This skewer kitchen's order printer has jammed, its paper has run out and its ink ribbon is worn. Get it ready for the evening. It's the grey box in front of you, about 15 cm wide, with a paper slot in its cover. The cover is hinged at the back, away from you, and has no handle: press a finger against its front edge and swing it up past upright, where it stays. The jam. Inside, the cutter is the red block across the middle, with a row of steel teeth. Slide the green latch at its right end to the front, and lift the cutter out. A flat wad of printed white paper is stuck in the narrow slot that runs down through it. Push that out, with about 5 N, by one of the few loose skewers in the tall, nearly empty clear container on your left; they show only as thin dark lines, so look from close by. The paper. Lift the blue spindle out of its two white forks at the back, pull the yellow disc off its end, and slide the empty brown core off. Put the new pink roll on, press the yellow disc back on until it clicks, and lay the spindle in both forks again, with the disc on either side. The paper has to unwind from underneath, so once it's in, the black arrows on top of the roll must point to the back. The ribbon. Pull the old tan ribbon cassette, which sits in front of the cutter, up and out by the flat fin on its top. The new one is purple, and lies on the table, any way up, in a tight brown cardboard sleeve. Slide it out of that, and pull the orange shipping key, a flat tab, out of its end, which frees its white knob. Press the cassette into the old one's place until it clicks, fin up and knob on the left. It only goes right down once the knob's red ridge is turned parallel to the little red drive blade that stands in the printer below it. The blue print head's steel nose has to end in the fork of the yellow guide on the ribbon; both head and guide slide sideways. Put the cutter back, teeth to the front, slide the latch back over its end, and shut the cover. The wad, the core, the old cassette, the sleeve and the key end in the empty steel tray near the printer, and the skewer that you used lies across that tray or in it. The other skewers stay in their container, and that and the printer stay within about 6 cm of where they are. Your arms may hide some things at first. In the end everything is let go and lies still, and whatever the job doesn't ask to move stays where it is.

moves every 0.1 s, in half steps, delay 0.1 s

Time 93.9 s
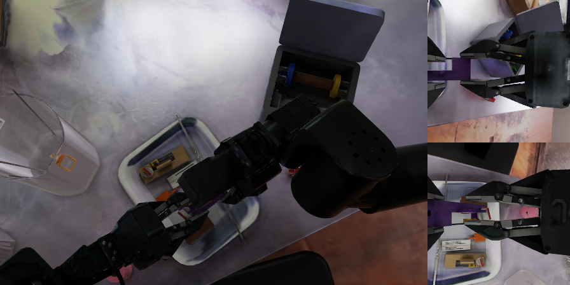C579 R503708273462589475445500584031e600668264 L492706264571554544553499415024e401658177

R526512512485504520490 L474512488506498494509
R526514512484504518490 L476524484505500491512
R524512512486502519490 L477524486505500491507
R521512513486502519490 L487522494505498491506
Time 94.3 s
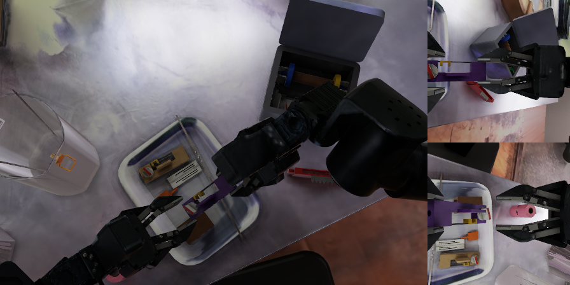C579 R506709275450580468446500584031e608670257 L488708263574548547553501415036e398653174

R523514514486502519490 L498524499503500490500
R522514511488502517490 L510522501503500490500
R518512510489504513490 L511520504504498493500
R515510507490502512490 L511516504502500492500
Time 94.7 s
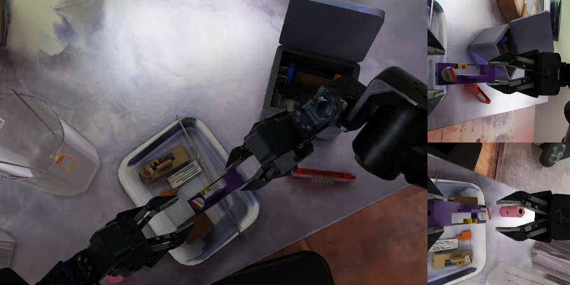C579 R510710277439569461446500584031e614671251 L488712263577540550554501416040e400656172

R509506505494502506490 L508510502
R509508505494502505490 L506508502501500496500
R505504504496500507490 L506508502
R507506504494500506490 L506512502503500497500
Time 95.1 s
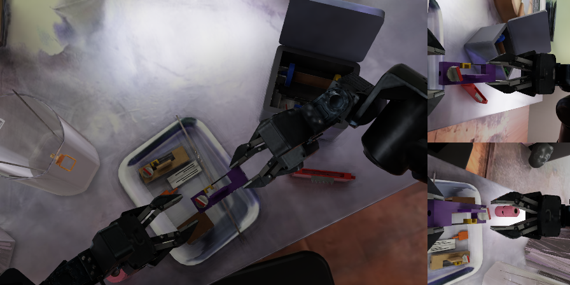C579 R511711278435564459446500584031e615671249 L489714264578538550554500416040e403659172

R508504502494502506490 L508510502e515518492
R507506504496502507490 L506510500501500496500
R506506502496500505490 L504506501
R506504502 L501506503
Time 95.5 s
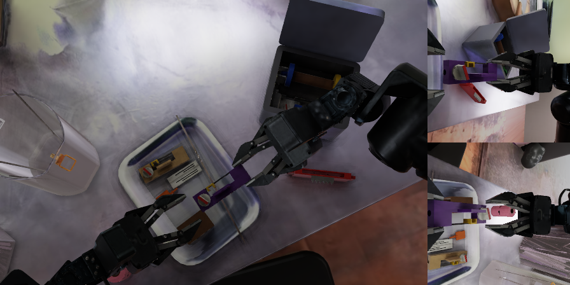C579 R512712279432559457446499584031e615671248 L491715264579535550554500416040e405662171

hold
hold
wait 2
L510498503
L517496507
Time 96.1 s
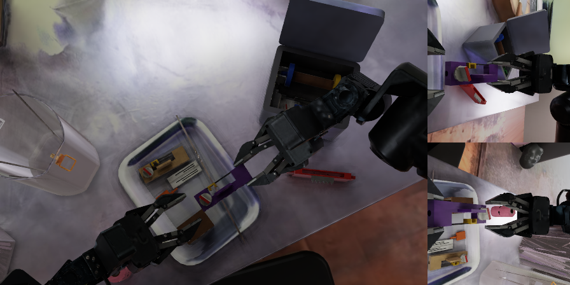C579 R512712279432559457446500584031e615671248 L491716265579535550554500416040e405663171

L518494510503500499500
L510494507
L509498505
L510498507
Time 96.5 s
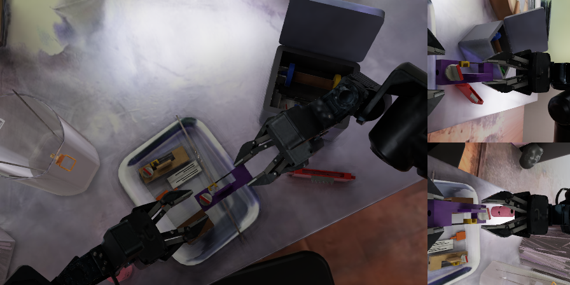C579 R513712279432559456446500584031e616671248 L494715266579534551554501416040e407665172

L512496508
L514494509
L511496506
L506496502502500501460
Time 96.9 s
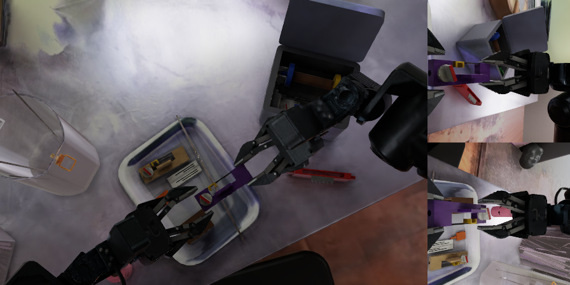C579 R513712279432559456446500584031e616671248 L496715268579534551554501416040e408666173

L502498501500498500460
L500498500500498500471
L500498500500500500471
L500498500500500500471
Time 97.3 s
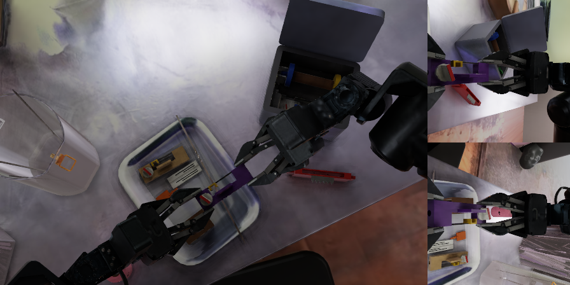C579 R513712279432559456446500584031e616671248 L496715268579534551554501416030e408667173

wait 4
R498500499500500500514
R498500499500500500512
R500500500500500500510
hold
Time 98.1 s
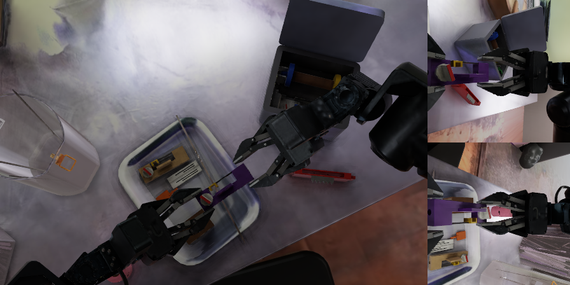C579 R513712279432559457446500584040e616671248 L496714268579534551554501416030e408666173

hold
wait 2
R504484501504500493500 L499498502497500503490
R509468505509500484500 L499496502495500509490
R506462506514500481500 L501490503494500511490
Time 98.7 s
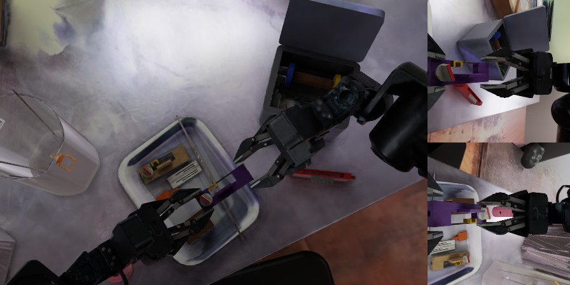C579 R514710279435563458447502585041e616670249 L496715268578538550554501416030e407666174

R501466503514500483500 L504490501494500511490
R494470494511498485490 L503490503494500511490
R490474493512498483490 L501490503494502511490
R485476489514498483487 L501488503494502511490
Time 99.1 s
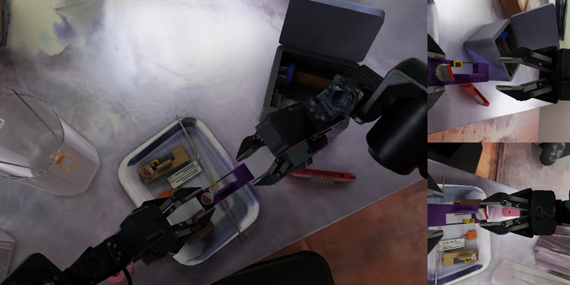C579 R514705279443573464448502585036e616667253 L496714268575546548554501416030e406665176

R483476488513496485492 L503488503494500511490
R480482485511496485490 L505488504495500509490
R478488489511498487494 L505490504496500507490
R481490488509498492500 L503492505498500506490
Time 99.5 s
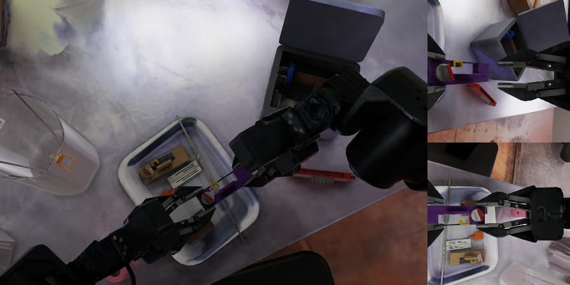C579 R511702277452583469448501585023e611666259 L496712268571554546554501416030e406665179

R484494491506498494495 L503492503499500504490
R488496492504498495495 L504494501499500504490
R487496494504498495500 L504494501
R489498494504498495500 L504496501499500502490
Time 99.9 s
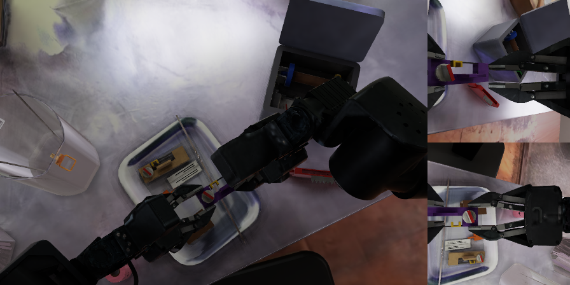C579 R508702275457586472447501585017e607666263 L496711268569557545554501416030e406666181

R488498492506498495500 L504498501497500503490
R489498494506500495500 L506496502
R492496493 L506496502499502502490
R495496496 L503500499
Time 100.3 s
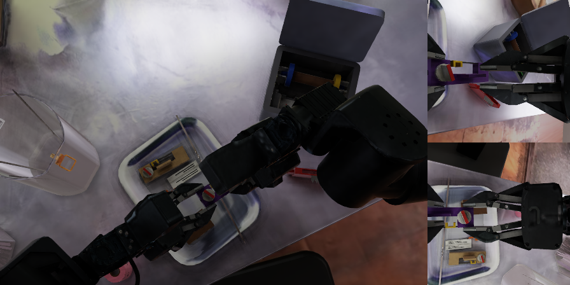C579 R507702274460588475447501585016e604665265 L496711269567559545554502416030e406666182

L505498497
L505500497
hold
hold
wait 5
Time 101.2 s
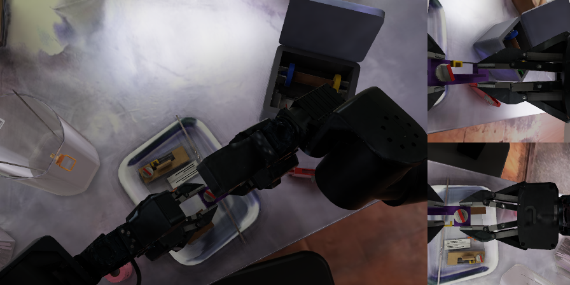C579 R506701274460588475447500585016e603665266 L497711268567559544554502416030e407667183

R500508500
R498514499
R500518500
R501512498
R501510498
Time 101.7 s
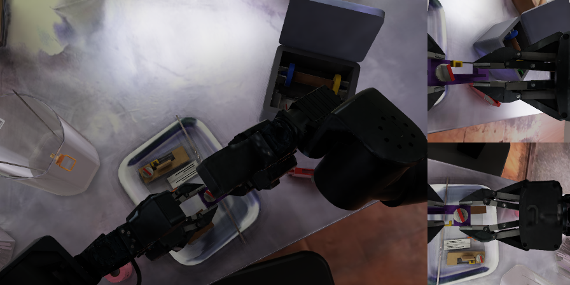C579 R506703273460588475447500585016e603666265 L497711268568559544554501416030e407667183

R500512500
R500514500
R500514500
R501512498
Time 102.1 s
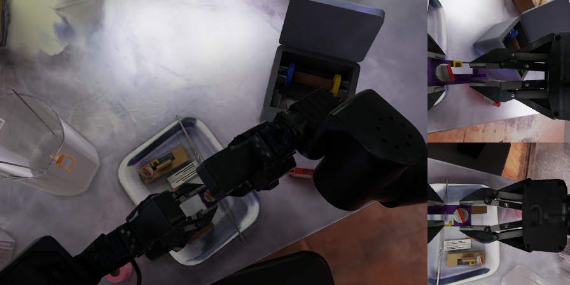C579 R506705273460588475447500585016e604666264 L497711268568559544554501416030e407667183

R501508498499500502484
R500504500499500502484
R503502503500500500493
R503502503
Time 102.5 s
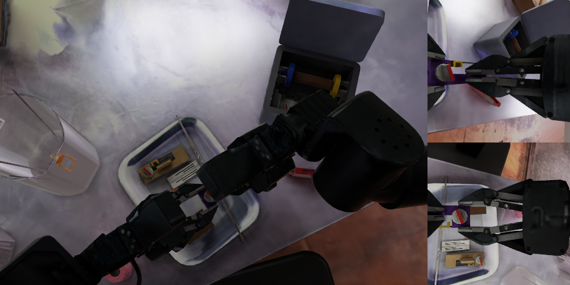C579 R506706273459588475447500585004e604667264 L497711268568559544554501416030e407667183

R503502503
R503502503
R503502503
R501502503
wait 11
L498498499500500500514
L498498499500500500513
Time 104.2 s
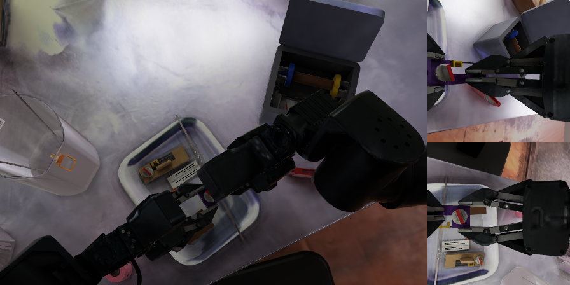C579 R506706273459588475446499584004e604667264 L497711268568559544554501416031e407667183

L500500500500500500510
hold
hold
hold
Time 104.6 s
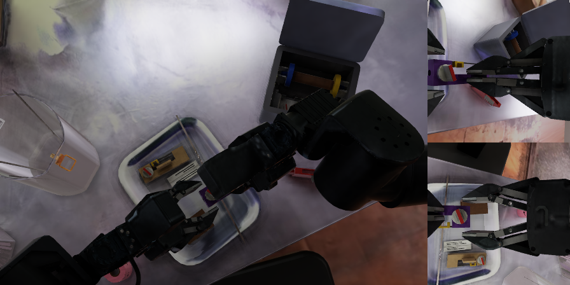C579 R506706273460588475447500585004e605667263 L497711268567559544554502416041e406666182

hold
R515500513500504500497 L483496488503498497500
R530504526501506498497 L464492480504498493500
R537506543501520496497 L464490487509494484505
R536506553500534494497 L479488502517492474505
R535504555500538492497 L484494505518490470507
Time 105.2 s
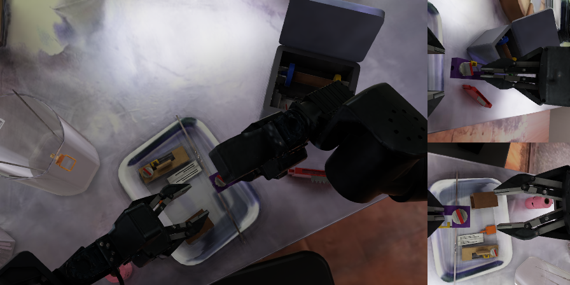C579 R512707281459589481459500591004e607666262 L492706268573545551557503418045e403661175

R534504557502538492497 L486496506518490470505
R536506558504538493497 L486492506518492470507
R537506556502538492497 L487490507518492470505
R542510553502536494497 L490500505509494484500
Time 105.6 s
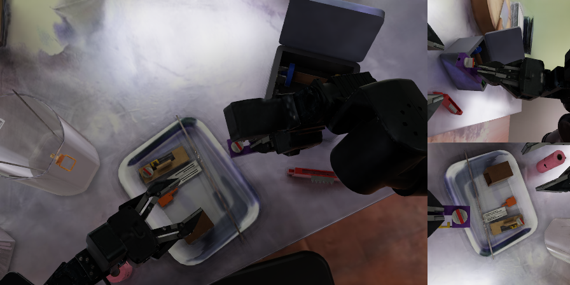C579 R520708293461592495486500599004e608666262 L490703269577519561561501421053e405662169

R545510556501536496497 L496506501
R530510532499522497497
R535512528501520498497
R545516531501524498497
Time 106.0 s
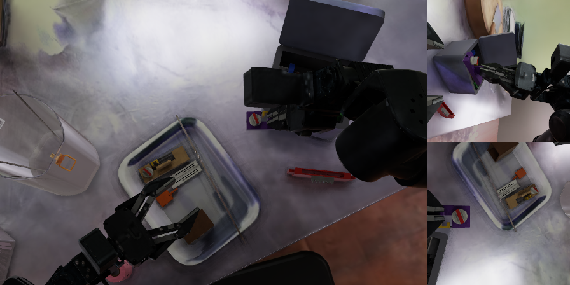C579 R526709301462592502503499600004e609667261 L490704270577518561562500422053e407663168

R549520530499524497497
R528514517499512497497
R526512512500510500497e502514480
R527510513500510500497e503516476
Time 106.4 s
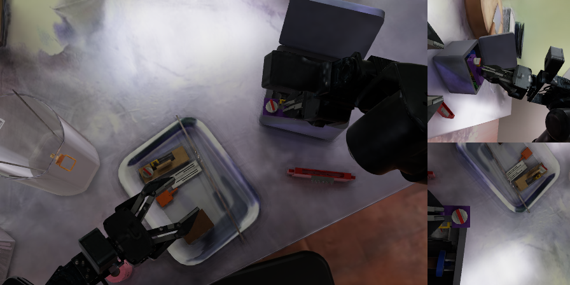C579 R533712306464593508516498599004e611668257 L489704270577518561562500422053e407663168

R525514506497510501497
R519512506497508501497
R517510507498506499497
R513508506
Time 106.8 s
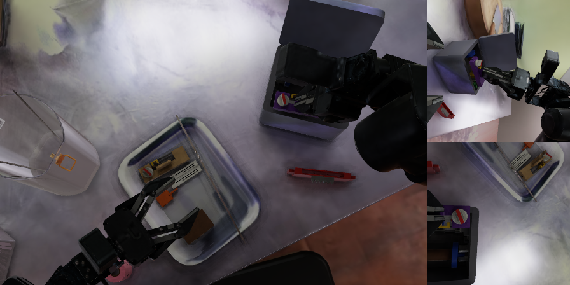C579 R537713308464593510522498598004e611670254 L489704270577518561562500422053e407663168

R511506506500504500497
R511506504
R510506503498504499497
R511506504
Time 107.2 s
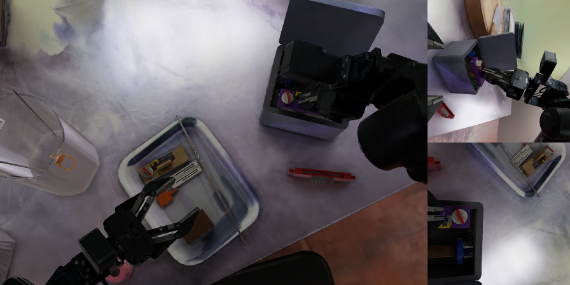C579 R539714309464593511524498597004e612671253 L490704270577518561562500422053e407663168

R511504506500504500497e496512486
R508504502e495512488
R497506495
R499502497
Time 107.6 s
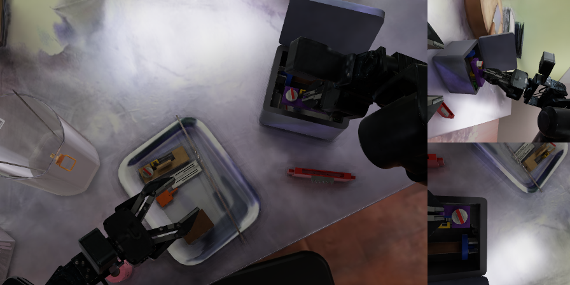C579 R541715310465593512526498597004e611672251 L490704270577518561562500422053e407663168

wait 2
R501512498
R501522498497500503497
R499538496
R501544496
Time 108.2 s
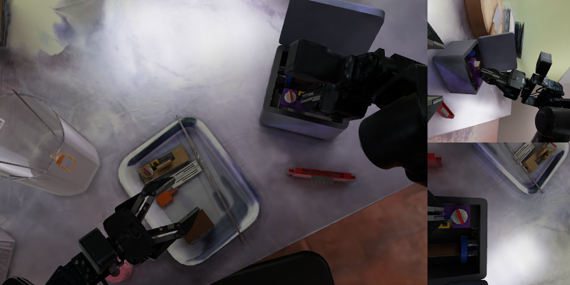C579 R541718311464593511526498597004e611673249 L490703270577518561562500422053e407663168

R500538494
R501522496
R501514498
R500512500e491512489
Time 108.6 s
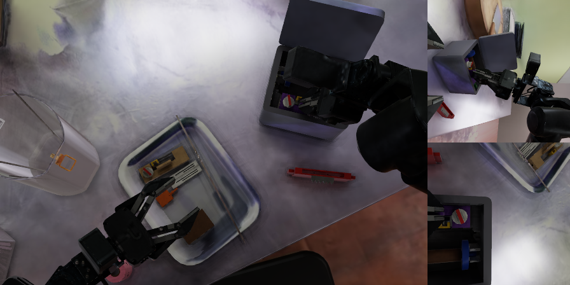C579 R541723310464593511526499597004e610676247 L490703270577518561562500422053e407663168

R501512498e489512488
R499514496
R501514498
R500516500
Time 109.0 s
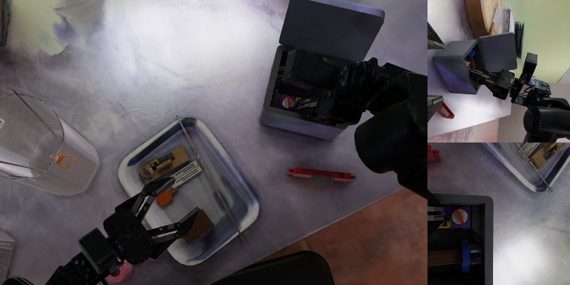C579 R541726310464593510526499597004e609677245 L490703270577518561562500422053e407663168

R500514500
R501514498
R499510497
R499510497
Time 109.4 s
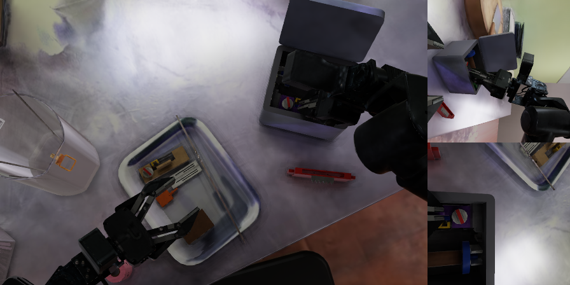C579 R541728310464592511526499597004e608678244 L490703270577518561562500422053e407663168

R501514498
R501514498
R500512500
R500512500
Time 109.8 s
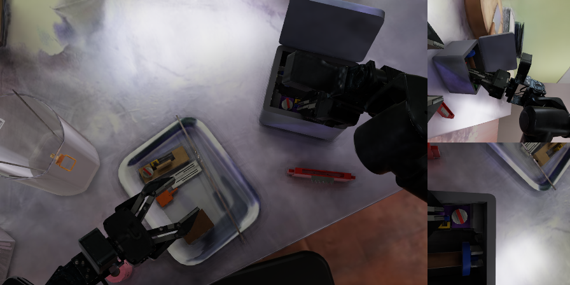C579 R541729310463592510526499597004e608678243 L490703270577518561562500422053e407663168

R501512498e490508493
R501512498e490508493
R501512498
R501512498
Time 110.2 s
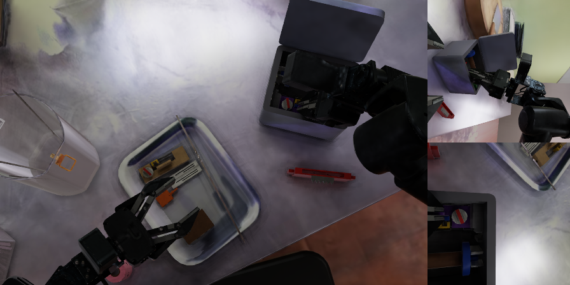C579 R541729310463592510526499597004e608679243 L490703270577518561562500422053e407663168

R501512498
R501512498
R501512498
R501512498
R501512498
R501512498
R501512498
R501512498
R501512498
R501512498
R501508498501500498514
R501504498501500498509
R501480498499500497505
R499456497
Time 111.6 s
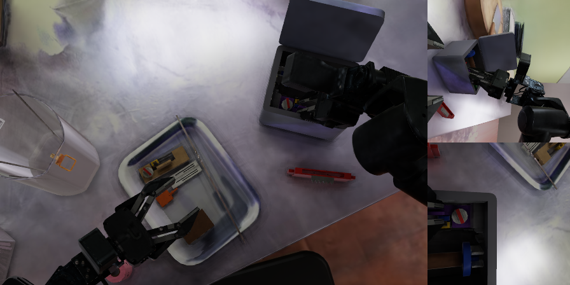C579 R541728309464593510527500596013e608678244 L490703270577518561562500422053e407663168

R495448515509492497500
R493454527515486492500
R494474534521480488505
R491488541524476484505
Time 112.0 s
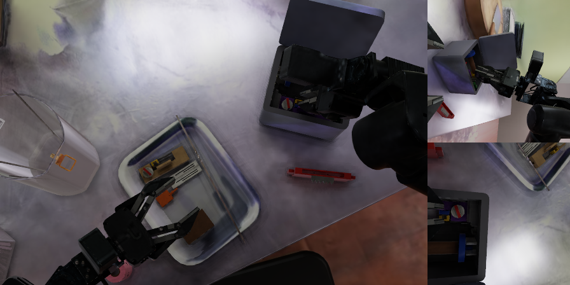C579 R540720313467593514520492598013e609675248 L490703270577518561562500422053e407663168

R497498524514486490500
R497498522513488492500e498498508
R498500527516486490500
R495504522511486491500
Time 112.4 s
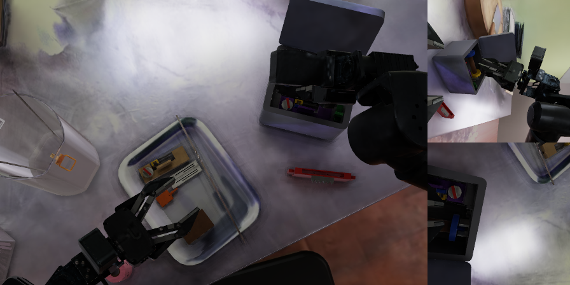C579 R539719319472593523508479597017e609673251 L490703270577518561562500422053e407663168

R498502512506492494500
R500500513508494494507
R498500514508492494507
R498500512506492494505
